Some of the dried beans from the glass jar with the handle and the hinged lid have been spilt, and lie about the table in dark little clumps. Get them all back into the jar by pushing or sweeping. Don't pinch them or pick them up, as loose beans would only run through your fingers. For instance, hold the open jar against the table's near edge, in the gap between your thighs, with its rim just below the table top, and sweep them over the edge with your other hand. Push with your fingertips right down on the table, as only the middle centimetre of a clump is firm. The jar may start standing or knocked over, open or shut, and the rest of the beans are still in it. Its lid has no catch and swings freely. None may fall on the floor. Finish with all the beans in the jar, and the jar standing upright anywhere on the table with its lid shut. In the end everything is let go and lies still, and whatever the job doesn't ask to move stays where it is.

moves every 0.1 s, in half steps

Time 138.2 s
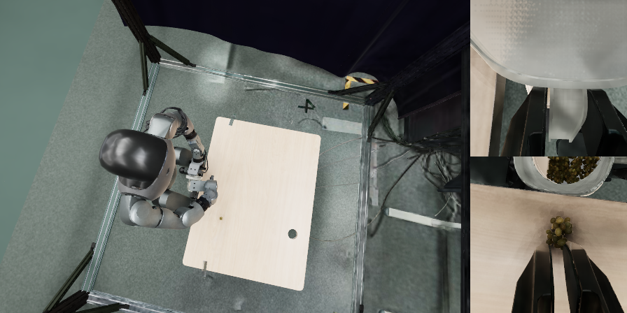C578 R461760261473596502509500600007e453687231 L445770276484570430402498520020e441697330

R427500502503502533500
R463480502499516515500
R500460500492528496500
R528460484492536482500
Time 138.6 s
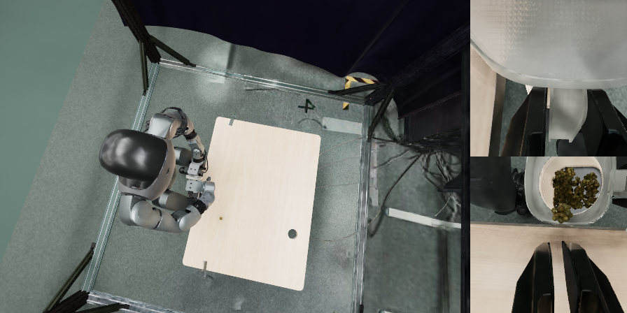C578 R457756259468595503519504598007e450688227 L445770276484570430402498520020e441697330

R538474462490536478500
R530486464495526485500
R531492456492524484500
R534494446490528484500
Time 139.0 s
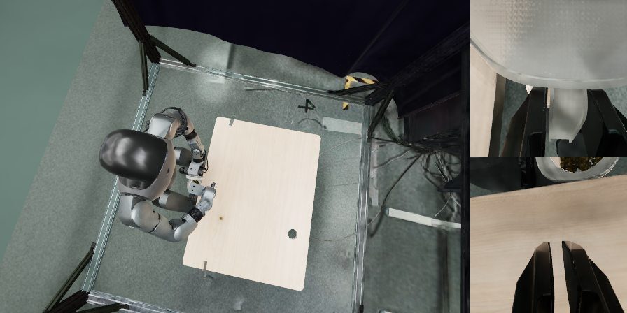C578 R463753252479598503537505593007e447687219 L445770276484570430402498520020e441697330

R528496452493524485500
R532498451492524484500
R534498446490526482500
R529498450491524486500
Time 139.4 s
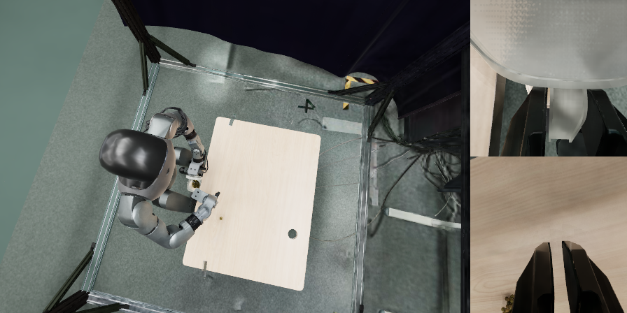C578 R469753241489599498551507586007e444686214 L445770276484570430402498520020e441697330

R533498449492526484500
R536500444492528482500
R531500447490526484500
R533500447490526484500
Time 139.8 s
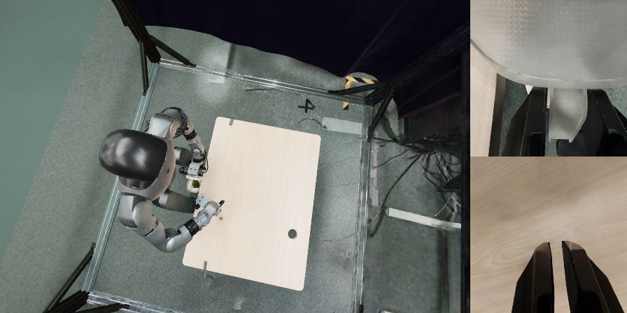C578 R475752233499600495564505577007e443684211 L445770276484570430402498520020e441697330

R534500440490528484500
R530502439491526486500
R534474433488530483500
R540448425487534479500
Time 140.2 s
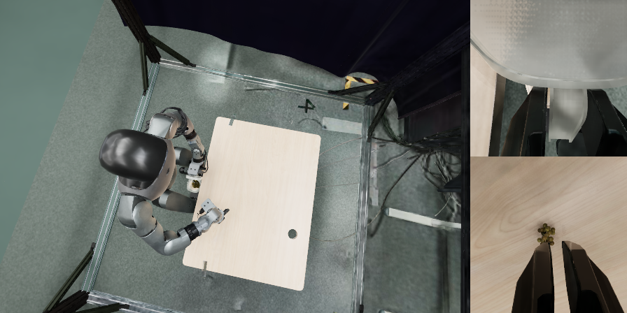C578 R481750223508599488576502565007e442683209 L445770276484570430402498520020e441697330

R530454445490526484500
R514478478497512492500
R499496496
R497500497
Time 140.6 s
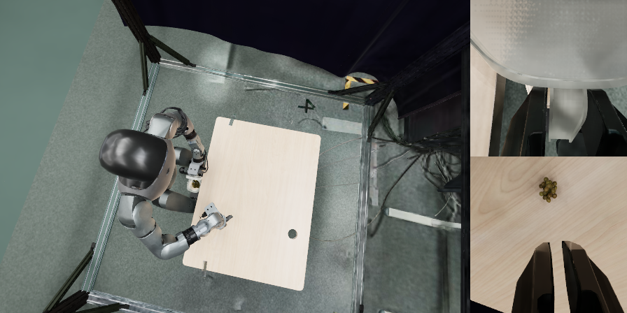C578 R485745218512598485580499560007e441681206 L445770276484570430402498520020e441697330

R497502497
R496502495
R497502497
R497502497
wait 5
R501528491
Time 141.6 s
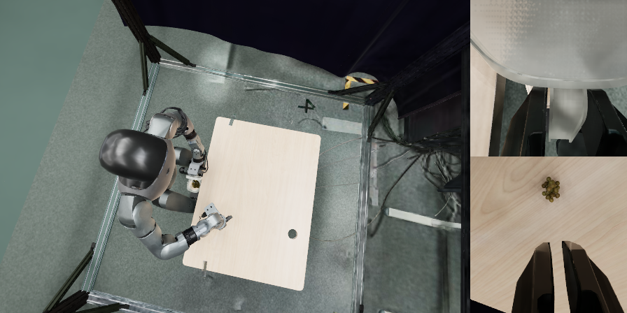C578 R484746218512598485581500559007e441682207 L445770276484570430402498520020e441697330

R503558484497502499500
R501564483
R502556487494498500500
R503546490493498498500
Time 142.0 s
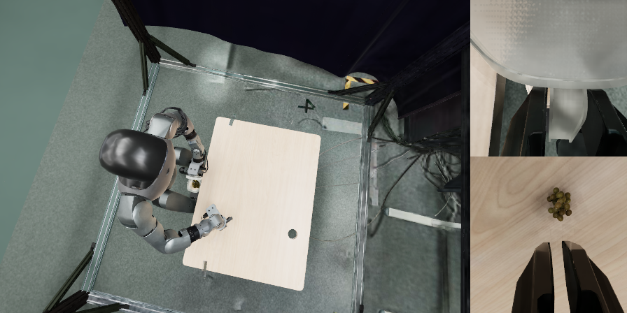C578 R484756216511598484582500557007e442684211 L445770276484570430402498520020e441697330

R499536498
R497526499
R486512520500498500500
R472506541503496503500
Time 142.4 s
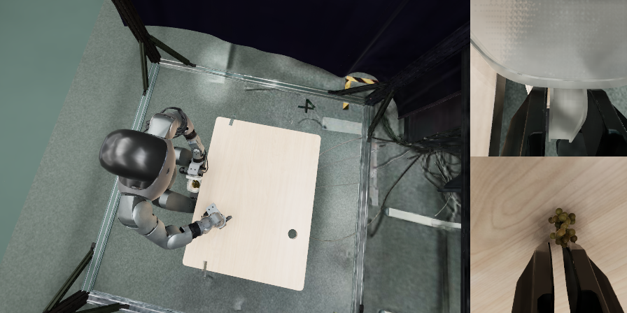C578 R483760217511598483583500556007e443686213 L445770276484570430402498520020e441697330

R466500556508496506500
R462500563511494509500
R461500564514496510500
R461500566516494509500
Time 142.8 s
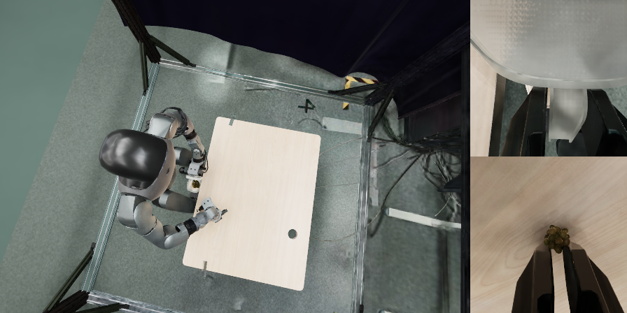C578 R476760226507599489582501557007e439688213 L445770276484570430402498520020e441697330

R460500569518496511500
R458498569518496511500
R458498569519496513500
R457498567521494512500
